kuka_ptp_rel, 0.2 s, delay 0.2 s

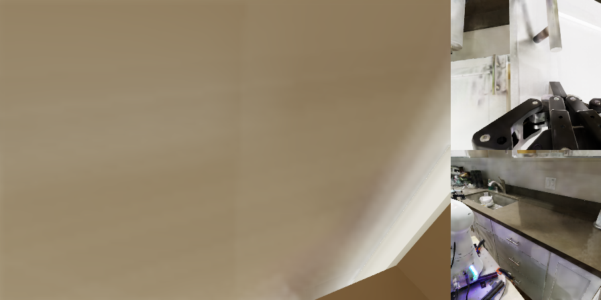R joints 15 -58 4 -127 -16 121 26, 363 77 620, 81 -4 -58, 7 100 3, 0. Camera 294 -947 997, 14 81 -58, 99 -17 0

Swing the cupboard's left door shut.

PTP_REL {A1 0.58, A2 2.30, A3 -2.02, A4 0.99, A5 0.12, A6 1.56, A7 -1.64}
GRIP(0.2)
